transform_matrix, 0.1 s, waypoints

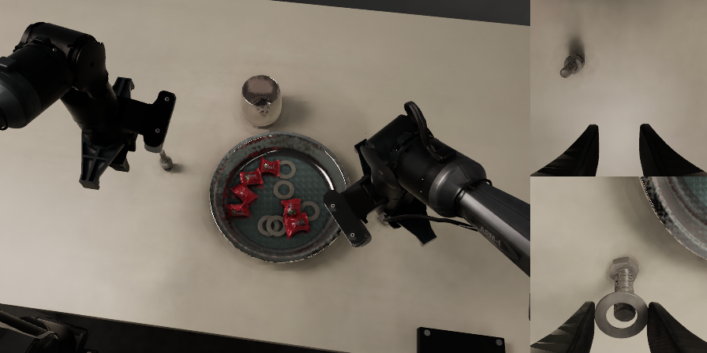R 266 -172 91, 14 -20 -97, 81 58 0, 35. L 274 228 132, -1 0 -100, -100 4 1, 27. Camera -13 -19 741, 42 6 -91, 13 -99 0
right matrix: -0.563 0.814 0.141 0.266 0.790 0.580 -0.200 -0.172 -0.244 -0.001 -0.970 0.091; gripper: 0.035
left matrix: -0.038 -0.999 -0.009 0.274 -0.999 0.038 -0.001 0.228 0.001 0.009 -1.000 0.132; gripper: 0.027

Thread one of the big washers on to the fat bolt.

right matrix: -0.564 0.814 0.138 0.270 0.789 0.580 -0.204 -0.173 -0.246 -0.006 -0.969 0.088; gripper: 0.029
left matrix: -0.047 -0.999 -0.004 0.275 -0.999 0.047 0.007 0.227 -0.006 0.004 -1.000 0.132
